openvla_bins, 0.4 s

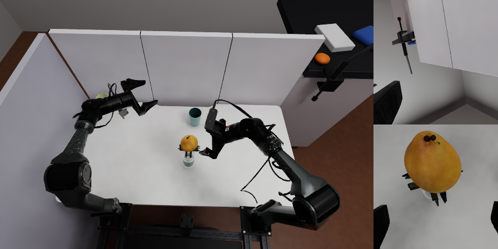R 76 68 802, -56 27 78, 30 -81 50, 99. L -155 -127 811, 80 -35 48, -53 -79 30, 99. Camera 1005, 1 -52 -86

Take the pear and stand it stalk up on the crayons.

136 128 123 128 128 128 255 128 128 128 128 128 128 254
